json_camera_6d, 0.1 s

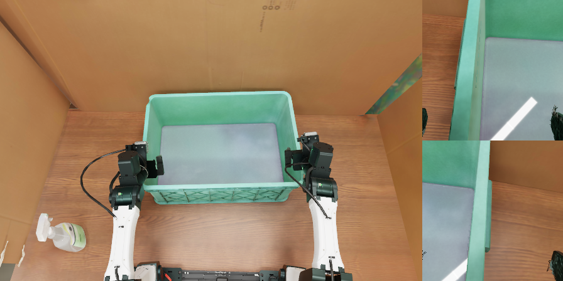R 334 32 975, 9 -43 90, 98 -10 -15, 95. L -234 67 986, 4 -39 92, 100 -5 -6, 95. Camera 1178, -2 -44 -90
{"right": {"position": [0.334, 0.032, 0.975], "rotation": [-0.157, -0.895, -0.417, 0.984, -0.104, -0.147], "gripper": 0.095}, "left": {"position": [-0.234, 0.067, 0.986], "rotation": [-0.068, -0.921, -0.384, 0.997, -0.049, -0.060], "gripper": 0.095}}

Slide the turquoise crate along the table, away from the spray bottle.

{"right": {"position": [0.337, 0.010, 0.979], "rotation": [-0.180, -0.898, -0.402, 0.978, -0.118, -0.175], "gripper": 0.095}, "left": {"position": [-0.235, 0.045, 0.983], "rotation": [-0.063, -0.917, -0.393, 0.997, -0.041, -0.065], "gripper": 0.095}}
